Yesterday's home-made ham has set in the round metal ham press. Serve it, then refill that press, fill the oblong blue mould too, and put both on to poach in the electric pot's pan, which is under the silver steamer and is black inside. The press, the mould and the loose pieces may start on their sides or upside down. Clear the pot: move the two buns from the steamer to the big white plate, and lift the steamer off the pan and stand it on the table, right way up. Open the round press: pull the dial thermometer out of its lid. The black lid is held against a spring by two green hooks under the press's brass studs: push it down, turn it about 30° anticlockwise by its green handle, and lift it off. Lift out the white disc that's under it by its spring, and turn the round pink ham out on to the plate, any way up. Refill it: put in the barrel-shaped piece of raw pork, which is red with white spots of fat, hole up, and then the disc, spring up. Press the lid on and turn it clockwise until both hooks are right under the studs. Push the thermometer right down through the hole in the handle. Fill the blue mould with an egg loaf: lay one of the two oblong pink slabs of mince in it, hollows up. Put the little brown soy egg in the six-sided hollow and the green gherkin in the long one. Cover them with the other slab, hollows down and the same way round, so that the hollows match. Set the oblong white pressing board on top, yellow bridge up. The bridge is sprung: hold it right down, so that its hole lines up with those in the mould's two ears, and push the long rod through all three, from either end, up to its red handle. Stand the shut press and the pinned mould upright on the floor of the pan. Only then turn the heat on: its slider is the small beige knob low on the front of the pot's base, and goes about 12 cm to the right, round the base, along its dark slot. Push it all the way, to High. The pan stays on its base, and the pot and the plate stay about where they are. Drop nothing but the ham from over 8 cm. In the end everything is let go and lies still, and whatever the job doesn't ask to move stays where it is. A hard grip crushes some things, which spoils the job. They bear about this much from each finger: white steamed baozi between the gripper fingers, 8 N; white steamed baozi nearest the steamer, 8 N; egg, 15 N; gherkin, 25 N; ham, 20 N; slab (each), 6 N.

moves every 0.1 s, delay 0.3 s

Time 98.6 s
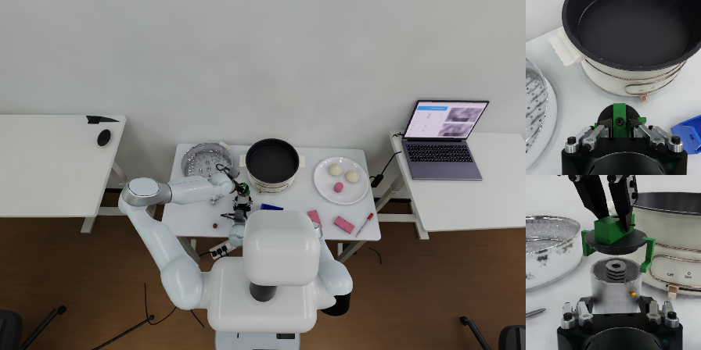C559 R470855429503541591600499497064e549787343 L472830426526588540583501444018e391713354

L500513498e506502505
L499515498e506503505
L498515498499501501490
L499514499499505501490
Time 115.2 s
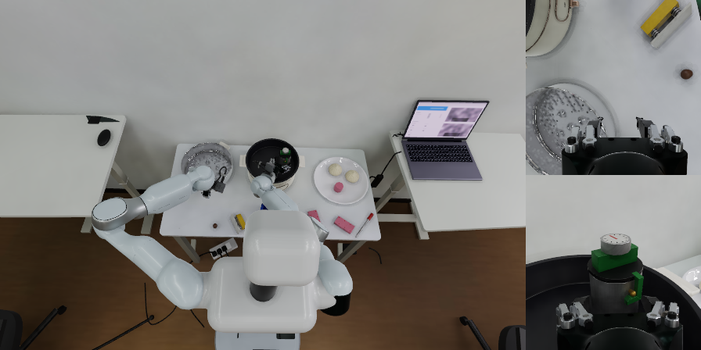C559 R529833475546542579587499450077e550786344 L433816414493595530468527409048e373717335

R498500500
hold
hold
hold
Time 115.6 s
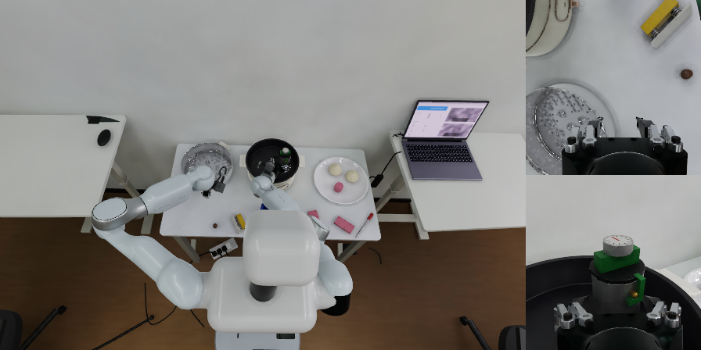C559 R529832476545541579587498451079e550785345 L433816414493595530468527409048e373717335

hold
hold
hold
R496496493
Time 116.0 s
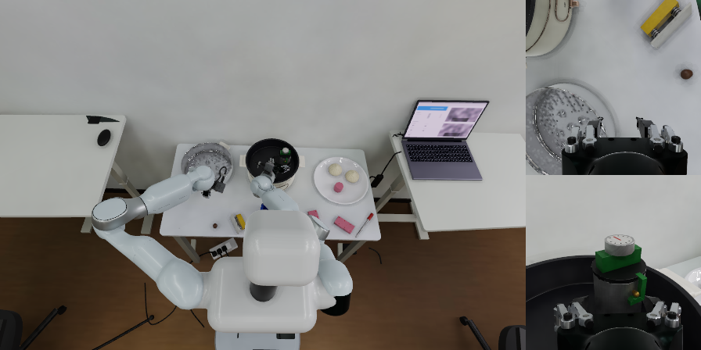C559 R528832476545541579587499451079e551785345 L433816414493595530468527409048e373717335

R492492486
R484489473
R481486464
R487480463499490492489
R496476465498482485489e552505484
R514478470497480481492e566498484
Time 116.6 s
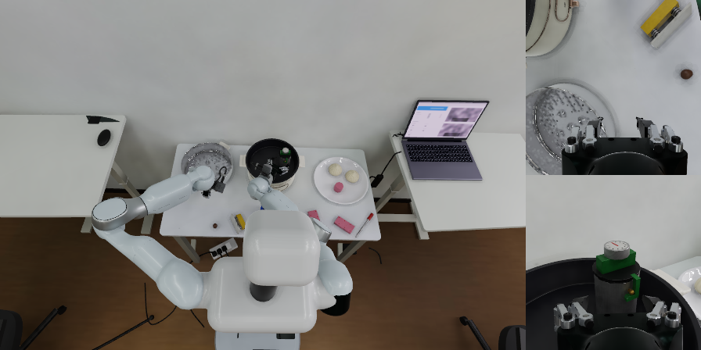C559 R524827469546541579587499450079e554787343 L433816414493595530468527409048e373717335

R521479477497478479500
R524481479498477478500
R526484477498477478500
R528487477498477478500
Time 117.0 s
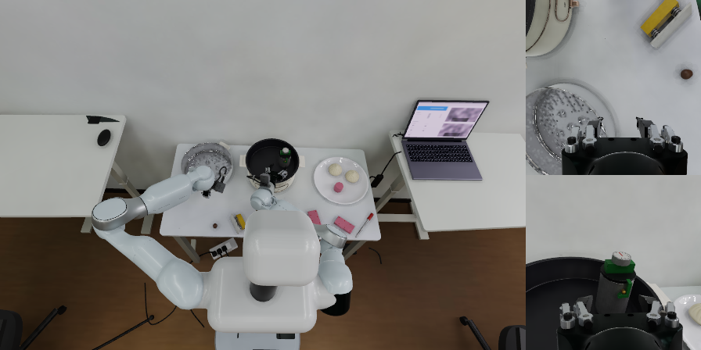C559 R521817456532536588594478475069e572787337 L433816414493595530468527409048e373717335

R530488477498478478500
R532492475498478477500
R531493475499478477500
R533496474498478477500
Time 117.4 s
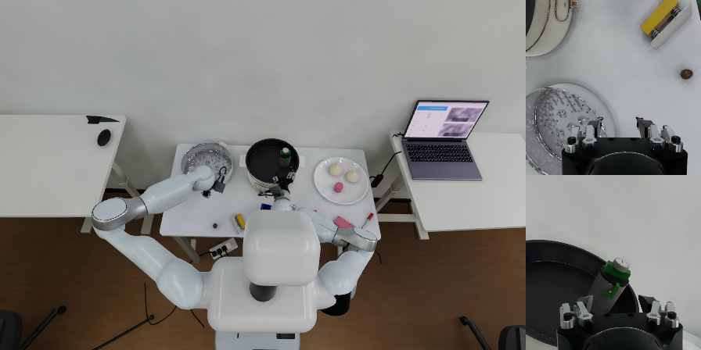C559 R526812445510533594586450509069e599776330 L433816414493595530468527409048e373717335

R533497474498478478500e544439475
R535496475498479478500e537441471
R535495476498479477500
R533493477499479478500
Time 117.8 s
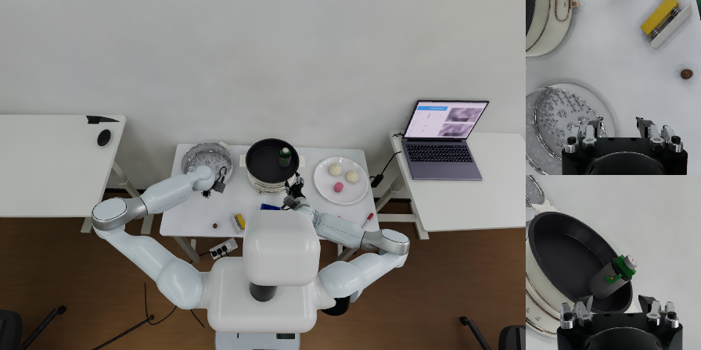C559 R533812433487537592558428538069e620756322 L433816414493595530468527409048e373717335

R533495477499479478500
R533496476499479478500
R532496476499479479500
R531497477499480479500
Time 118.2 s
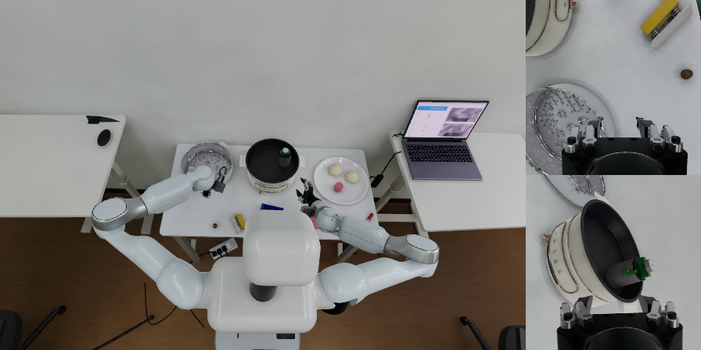C559 R542813420469548582516418554069e631737309 L433816414493595530468527409048e373717335

R530498478499480479500
R525503480498479479500
R524509484498479479500
R521514488499479479500
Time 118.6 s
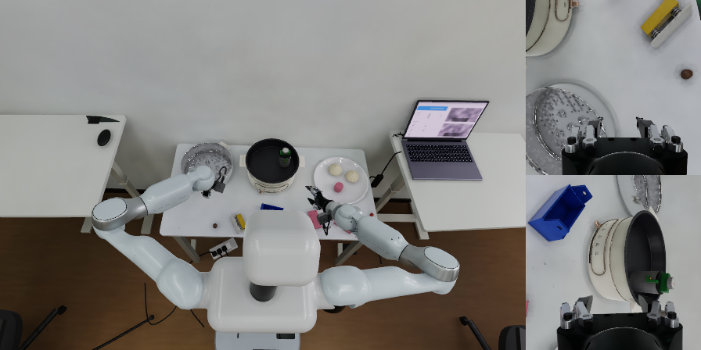C559 R552813408460562568471421555069e635728296 L433816414493595530468527409048e373717335

R519518489499479479500
R514523490498478479500
R512526491498477479500
R510529491497477479500
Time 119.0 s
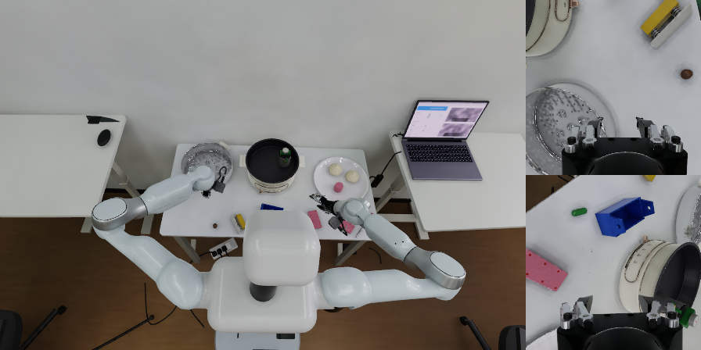C559 R561819398461577551433439541069e636726293 L433816414493595530468527409048e373717335

R509531491497478479500
R507531492498477479500e493512526
R506532490497476479500e492513527
R505535489496479482500
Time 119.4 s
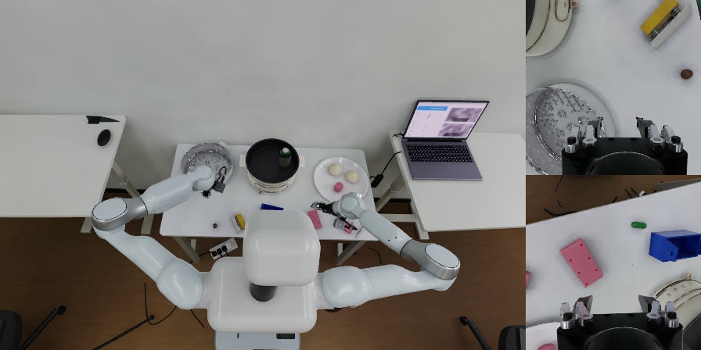C559 R567830393473589536407465515069e635727300 L433816414493595530468527409048e373717335

R504534490497480483500
R502528496498488490500
R497523501499496497500
R500514503
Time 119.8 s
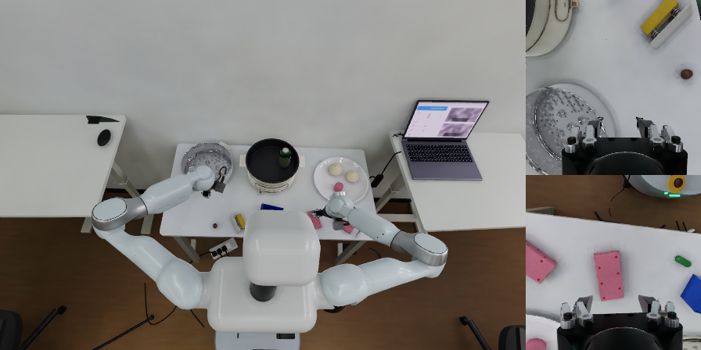C559 R573843390492596525402497481069e631731311 L433816414493595530468527409048e373717335

R500506500e498498506
R500502500
R501499503
R500499503
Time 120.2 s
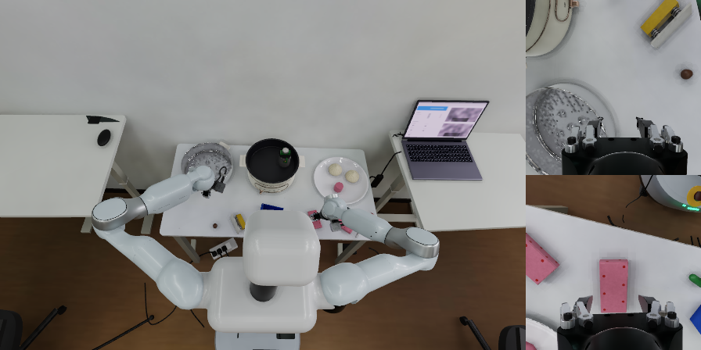C559 R572849389494597524403499477069e630733315 L433816414493595530468527409048e373717335

hold
hold
hold
hold
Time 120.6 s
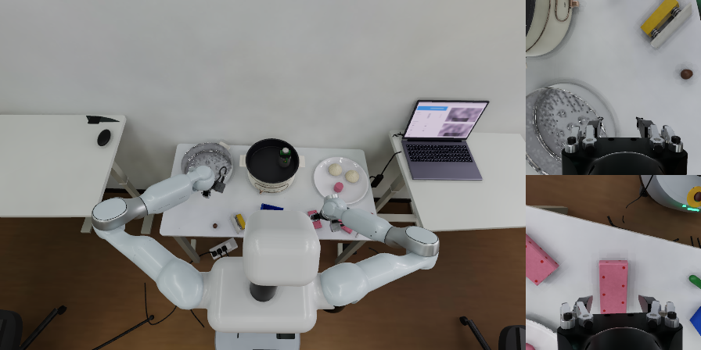C559 R572849390494597524403499477069e629732316 L433816414493595530468527409048e373717335

hold
R500508502
R500516504
R500526504
R499531505
R499527503
R498521501e492503515
R498512500499499500478e494498511
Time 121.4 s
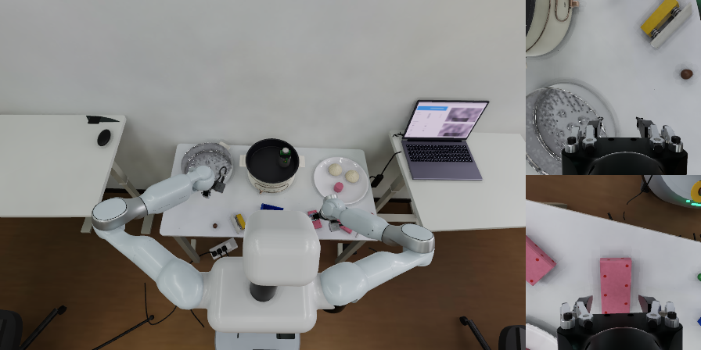C559 R572855393494597525403499478069e628734320 L433816414493595530468527409048e373717335

R499503500500499499478
R499498502501500500485
hold
hold
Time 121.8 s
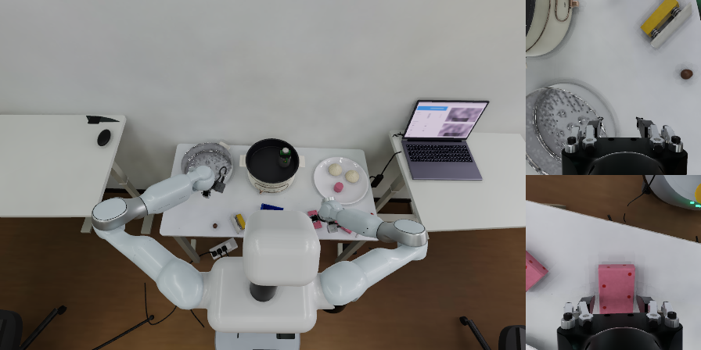C559 R572863393494597524403500477056e625736324 L433816414493595530468527409048e373717335

hold
hold
hold
R500491500
R500483500
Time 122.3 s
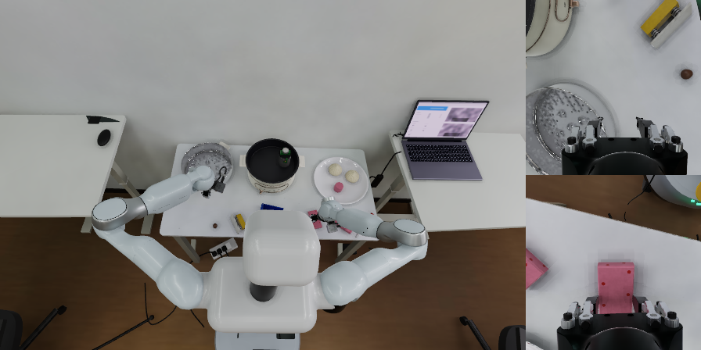C559 R572862393494597524403500477049e625736324 L433816414493595530468527409048e373717335

R497469498498503502500
R493459494495506505500
R484466487491513511500
R478478480487519515500
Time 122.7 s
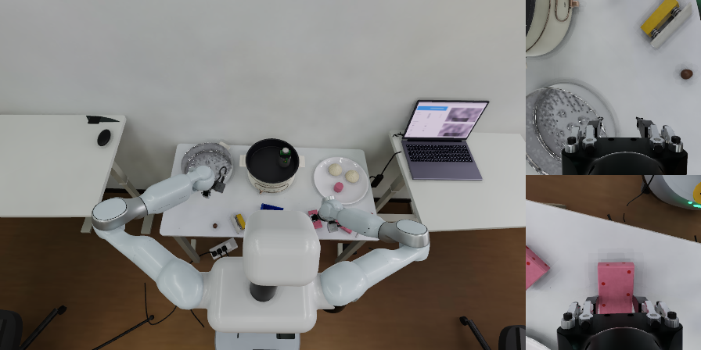C559 R571858392493597523402499478049e626734323 L433816414493595530468527409048e373717335

R475487474485520516500e503493496
R474489475485520516500e502494496
R475492477484519515500
R474494478484520515500
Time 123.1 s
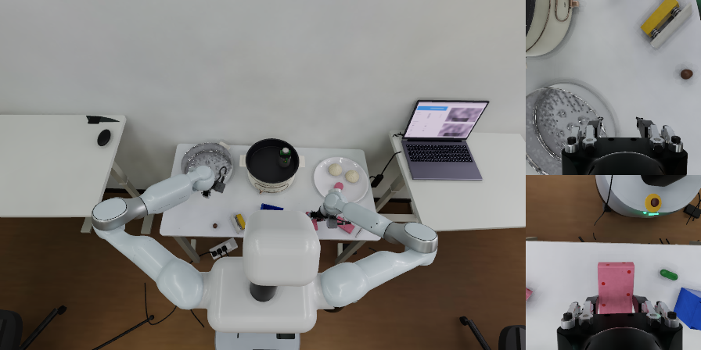C559 R562847383479597510402479501049e629731319 L433816414493595530468527409048e373717335

R472498478484521516500
R470501476483520516500
R470503479483520516500
R467504482483520516500
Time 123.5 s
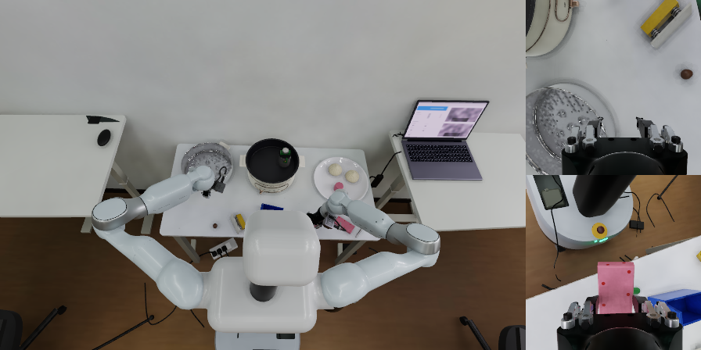C559 R546842372453588497418458540049e629730317 L433816414493595530468527409048e373717335

R466505487483520516500
R465505491483520516500
R463505498482520516500
R462505501482519516500e492528506
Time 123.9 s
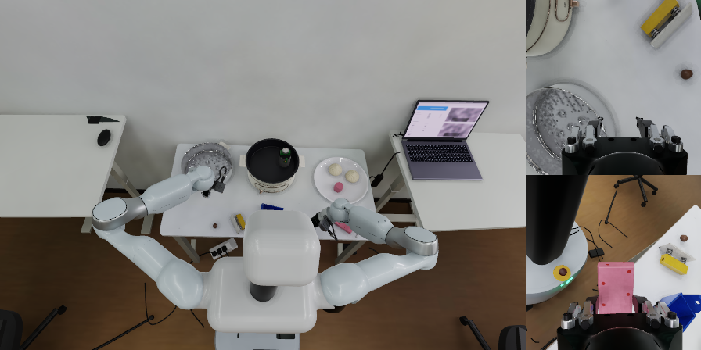C559 R533841367433574495443454568049e629733316 L433816414493595530468527409048e373717335

R461506506483519517500e490532506
R461507508483520518500
R463511511482519517500
R463510514483519517500
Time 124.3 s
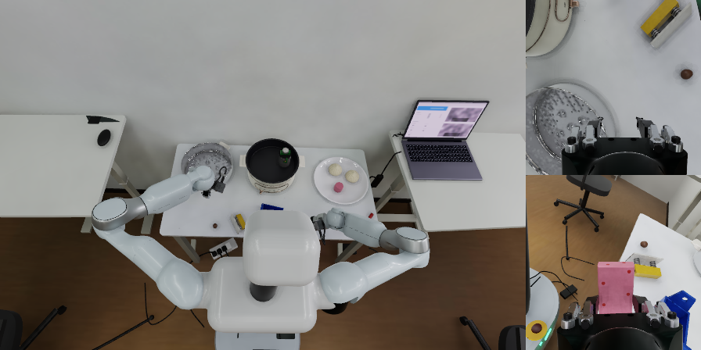C559 R517840369416555502478463590049e626741319 L433816414493595530468527409048e373717335

R464513517484518516500
R465515515484517516500
R477521508490511510500e481538496
R488527498496503504500e485533492
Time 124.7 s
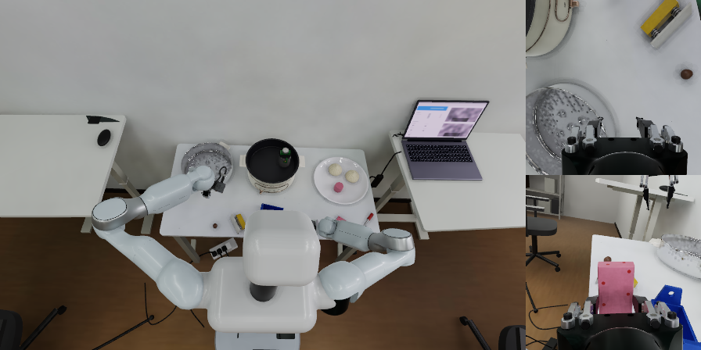C559 R503842377408534519514485598049e621753322 L433816414493595530468527409048e373717335

R497522498
R498512498
R497502499500500501508
R499500499500500501508
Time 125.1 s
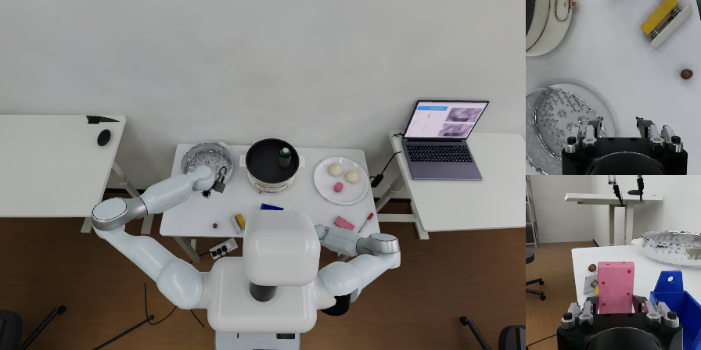C559 R496850381407526528528499596049e614766323 L433816414493595530468527409048e373717335

R500500499500500500506e501505493
R500501499e501505493
R500501498
R500501498
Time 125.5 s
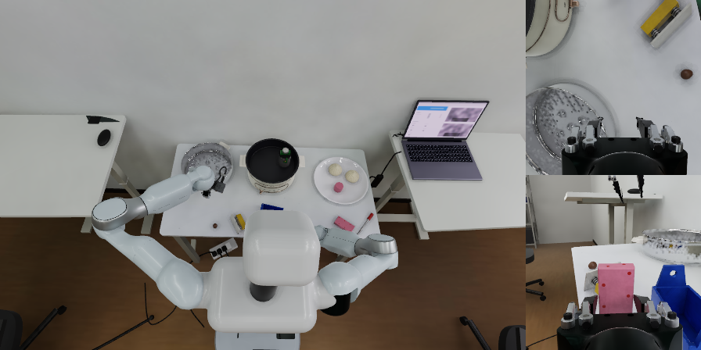C559 R495851381407525527528498596055e613767322 L433816414493595530468527409048e373717335

hold
hold
hold
hold
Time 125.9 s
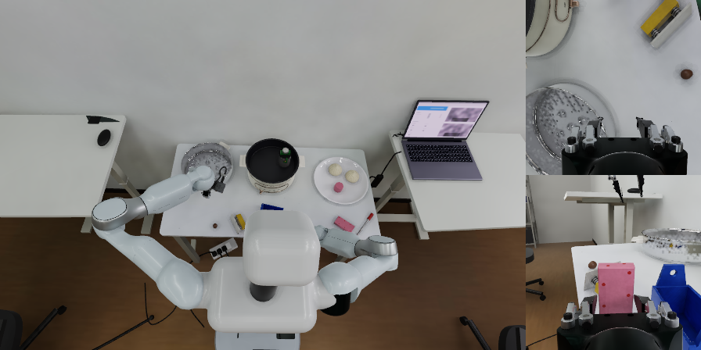C559 R495851381407525527528499596056e613768321 L433816414493595530468527409048e373717335

hold
R508498498 L508504495497500495520
R515496495 L516509490494501490520
R531490495 L526517484491502482513
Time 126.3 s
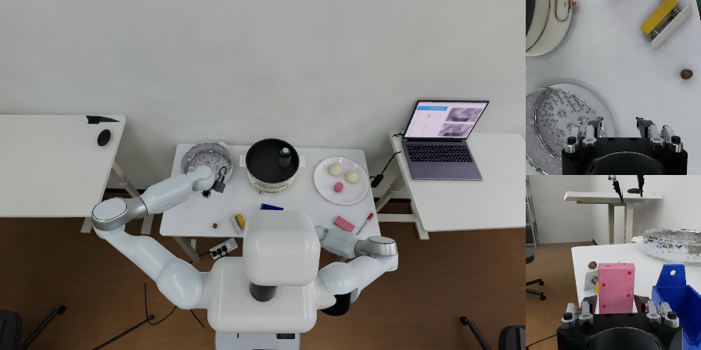C559 R495851381407525528528499596056e614768321 L433816414493595530468527409048e372717335

R543484494 L536523479487502475500
R555474501e528475470 L537527476485501474500
R560465507e528472467 L536527478486501474500
R562462510 L537527477486502473500
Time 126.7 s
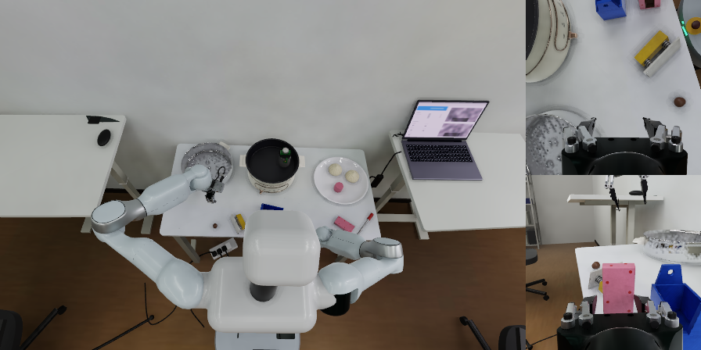C559 R502848378407525526527499596056e618764317 L444821408514597519470523407067e371721334

R562464508 L537528477485502474500e507537504
R562461509 L537528477485502474500e512543507
R562459511 L538528476485502473500
R557462511e512476476 L534529478486501477500
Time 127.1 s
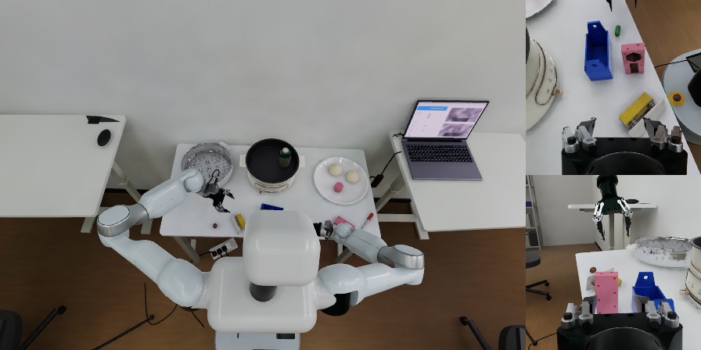C559 R527833378407525526527500596056e628752305 L463832396556582494473512404067e373734334

R554466511e509481478 L532529480487501479500
R540478506 L524521488493501488500
R527488504 L513518494498499498500
R512494503 L506505500
